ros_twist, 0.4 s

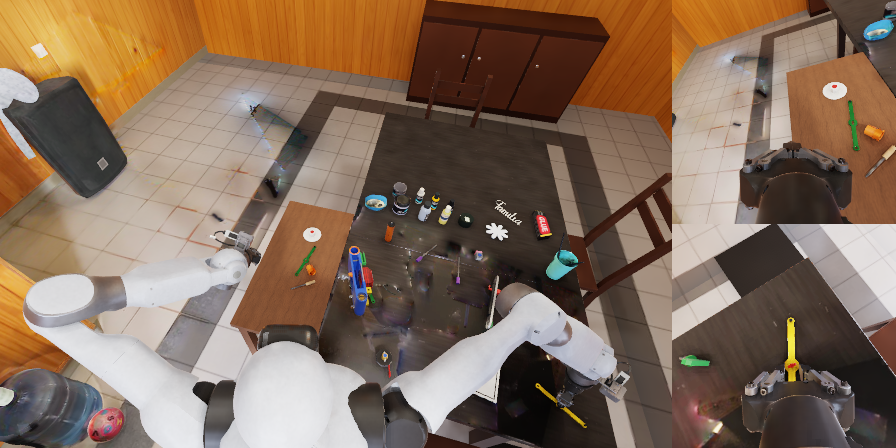R 104 -799 12, -19 -17 -97, -68 74 1, 23. L 555 212 184, 69 -1 -72, -28 -93 -25, 0. Camera -119 -62 1162, 63 -1 -77, 1 -100 2

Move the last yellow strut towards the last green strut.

right_twist: {linear: {x: 0.015, y: 0.010, z: 0.156}, angular: {x: 0.00, y: 0.00, z: 0.00}}
right_gripper: {position: 0.000}
left_twist: {linear: {x: -0.001, y: 0.001, z: 0.000}, angular: {x: 0.00, y: 0.00, z: 0.00}}
left_gripper: {position: 0.000}
